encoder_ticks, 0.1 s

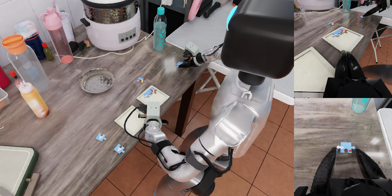R joints -5 -85 42 9 91 0 -3, 280 -352 19, 75 -9 -65, -12 -99 -1, 43. L joints -25 31 -49 15 -28 -2 -25, 279 -10 12, 38 -83 -41, -91 -42 1, 0. Camera 57 466 741, 30 -56 -78, -88 -47 0
1993,1086,2522,2153,3079,2043,2011,43,1768,2398,1488,2216,1732,2023,1764,0

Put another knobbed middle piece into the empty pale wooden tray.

1988,1118,2534,2187,3055,2033,2022,44,1771,2442,1509,2131,1699,2065,1775,0
